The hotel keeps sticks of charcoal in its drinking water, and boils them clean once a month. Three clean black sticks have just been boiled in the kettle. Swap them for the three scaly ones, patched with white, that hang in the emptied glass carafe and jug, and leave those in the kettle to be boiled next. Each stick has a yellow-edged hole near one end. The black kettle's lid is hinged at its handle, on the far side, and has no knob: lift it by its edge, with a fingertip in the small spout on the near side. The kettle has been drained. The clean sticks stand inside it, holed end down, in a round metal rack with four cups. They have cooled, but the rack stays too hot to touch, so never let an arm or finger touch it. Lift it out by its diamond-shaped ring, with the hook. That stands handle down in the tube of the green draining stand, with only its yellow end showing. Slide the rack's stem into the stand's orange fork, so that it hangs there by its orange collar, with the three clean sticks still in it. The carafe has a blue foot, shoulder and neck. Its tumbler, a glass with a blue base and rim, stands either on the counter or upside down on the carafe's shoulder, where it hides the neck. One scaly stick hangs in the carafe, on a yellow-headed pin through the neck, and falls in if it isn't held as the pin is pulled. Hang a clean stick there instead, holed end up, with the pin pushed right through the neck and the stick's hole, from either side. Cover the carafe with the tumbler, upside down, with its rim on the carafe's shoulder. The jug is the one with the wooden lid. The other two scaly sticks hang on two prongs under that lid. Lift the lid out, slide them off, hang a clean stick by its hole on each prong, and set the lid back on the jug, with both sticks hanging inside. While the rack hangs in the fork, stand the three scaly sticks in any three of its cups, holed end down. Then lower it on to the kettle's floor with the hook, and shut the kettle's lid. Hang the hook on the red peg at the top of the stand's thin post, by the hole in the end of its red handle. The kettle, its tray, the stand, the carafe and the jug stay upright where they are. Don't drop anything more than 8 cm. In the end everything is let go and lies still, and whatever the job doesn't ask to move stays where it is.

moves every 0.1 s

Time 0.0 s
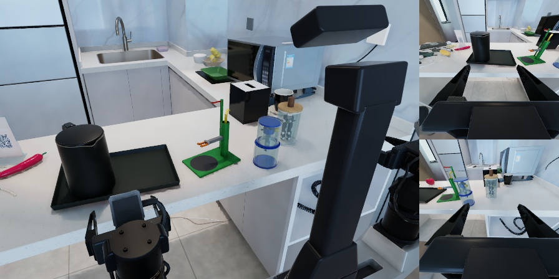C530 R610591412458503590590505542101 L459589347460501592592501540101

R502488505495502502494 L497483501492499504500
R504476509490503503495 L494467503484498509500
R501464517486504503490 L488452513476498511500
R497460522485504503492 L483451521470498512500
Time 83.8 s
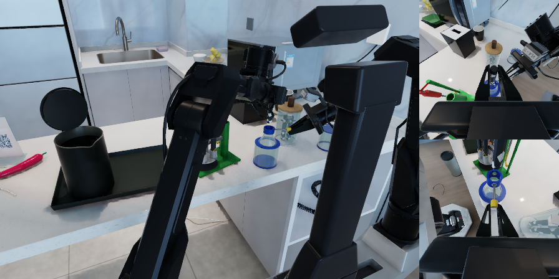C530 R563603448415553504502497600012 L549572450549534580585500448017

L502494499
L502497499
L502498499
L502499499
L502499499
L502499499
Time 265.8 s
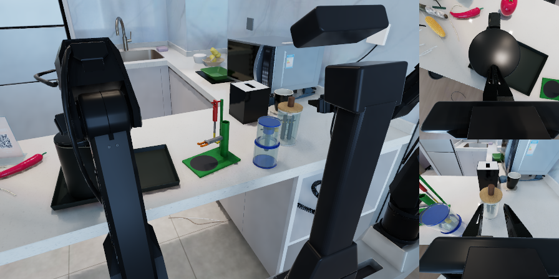C530 R585582463462526589592500539041 L416584406454575548572500569000

L504493501
L504493501
L503493500
L503493500
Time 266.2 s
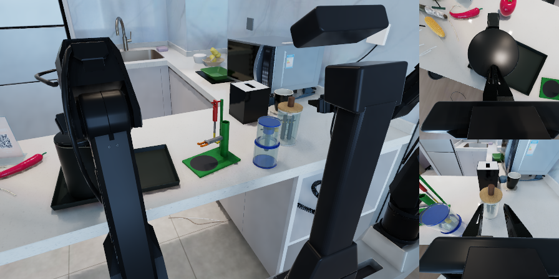C530 R585582463462526589592500539041 L416583407454575548573500569000

L502495500
L501497500
hold
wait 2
L500503500
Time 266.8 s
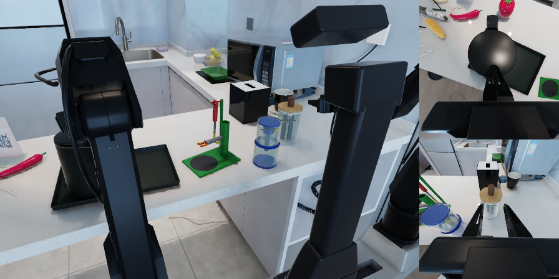C530 R585582463462526589592500539041 L417582407454574549573500568000

L500506500
L500505500
L500505500
L500506500
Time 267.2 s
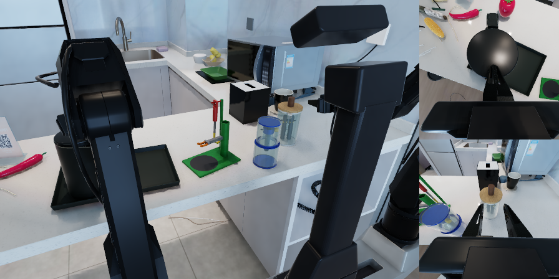C530 R585582463462526589592500539041 L417584407454574549573500568000

L500506500
L500506499
L500507500
L500506499
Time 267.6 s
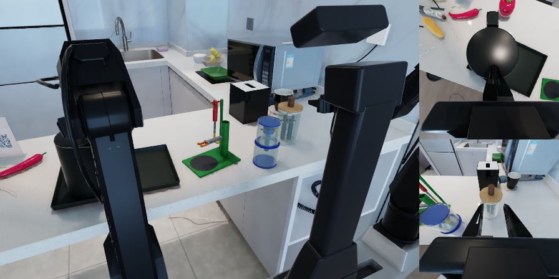C530 R585582463462526589592500539041 L417586407454573550573499568000

L501507499
L501510499
L501510499
L501510498
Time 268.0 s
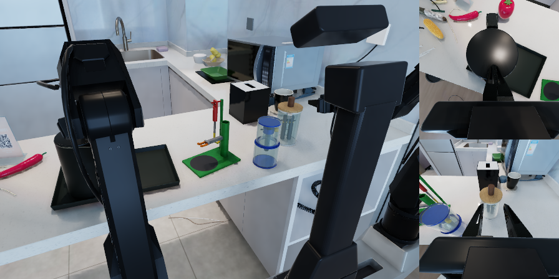C530 R585582463462526589592500539041 L416585407453572551573499568000

L500500500500500500500
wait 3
L505490494500500500514
L510478489500500500507
L515467484500500500523
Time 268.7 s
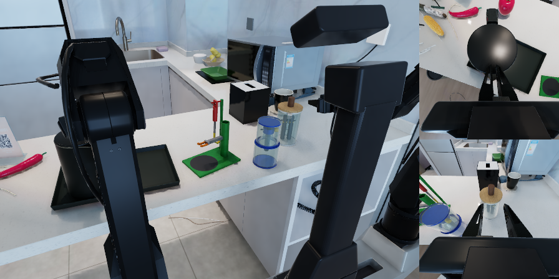C530 R585582463462526589592500539041 L419583404454574550573499568012

L516459484502500501519
L513465486502500501525
L510472489502500501515
L506482492501500501512
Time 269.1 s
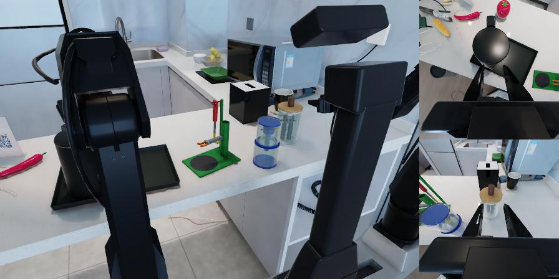C530 R585582463462526589592500539041 L424571399454573550573499568041

L504488495501500501506
L502493498
L501496499
hold
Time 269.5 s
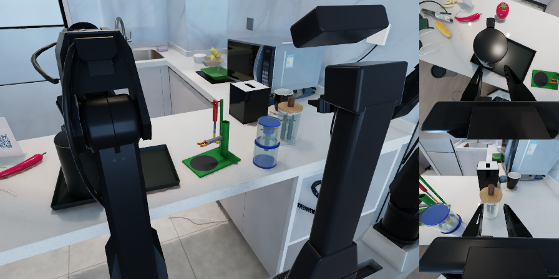C530 R585582463462526589592500539041 L425569398454573551574499568045

hold
hold
hold
hold
